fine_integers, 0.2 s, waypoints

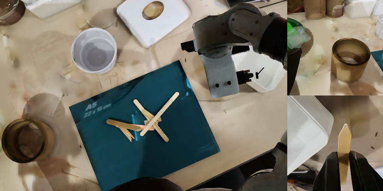R 250 -198 105, -3 -14 -99, 25 96 -14, 10. L 156 292 183, 92 -31 -25, -31 -95 4, 82. Camera 139 -50 856, 13 2 -99, -41 -91 -7
25015,-19826,10481,-3948,-30976,2218,952,15613,29238,18261,22951,-3329,17757,8180

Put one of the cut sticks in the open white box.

24399,-23097,10869,-6746,-30439,1824,0,15608,29234,18263,22951,-3333,17755,8180
